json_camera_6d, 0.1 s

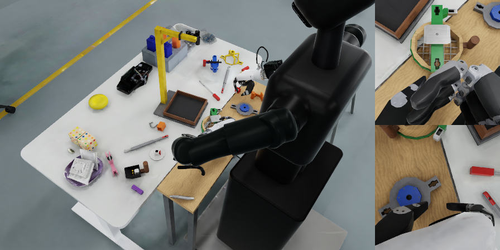R 248 -152 1498, -34 78 53, -64 -60 48, 26, tips -15 121 192, -16 174 200, -26 128 150, -48 134 143, -69 139 137. L 139 25 1331, -7 15 99, 99 -12 9, 32, tips 57 129 192, 60 184 201, 60 135 146, 80 139 136, 101 145 128. Camera 1143, 0 -62 -78
{"right": {"position": [0.248, -0.152, 1.498], "rotation": [-0.689, 0.170, -0.704, -0.637, -0.605, 0.477], "gripper": 0.026, "thumb": [-0.015, 0.121, 0.192], "index": [-0.016, 0.174, 0.200], "middle": [-0.026, 0.128, 0.150], "ring": [-0.048, 0.134, 0.143], "little": [-0.069, 0.139, 0.137]}, "left": {"position": [0.139, 0.025, 1.331], "rotation": [-0.128, -0.982, 0.138, 0.989, -0.116, 0.090], "gripper": 0.032, "thumb": [0.057, 0.129, 0.192], "index": [0.060, 0.184, 0.201], "middle": [0.060, 0.135, 0.146], "ring": [0.080, 0.139, 0.136], "little": [0.101, 0.145, 0.128]}}

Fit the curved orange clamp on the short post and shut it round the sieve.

{"right": {"position": [0.262, -0.153, 1.502], "rotation": [-0.720, 0.154, -0.677, -0.604, -0.619, 0.502], "gripper": 0.032, "thumb": [-0.015, 0.121, 0.192], "index": [-0.016, 0.173, 0.200], "middle": [-0.026, 0.128, 0.150], "ring": [-0.048, 0.134, 0.143], "little": [-0.069, 0.139, 0.137]}, "left": {"position": [0.139, 0.025, 1.331], "rotation": [-0.128, -0.982, 0.138, 0.989, -0.116, 0.090], "gripper": 0.037, "thumb": [0.057, 0.129, 0.192], "index": [0.060, 0.183, 0.201], "middle": [0.060, 0.135, 0.146], "ring": [0.080, 0.139, 0.136], "little": [0.101, 0.145, 0.128]}}
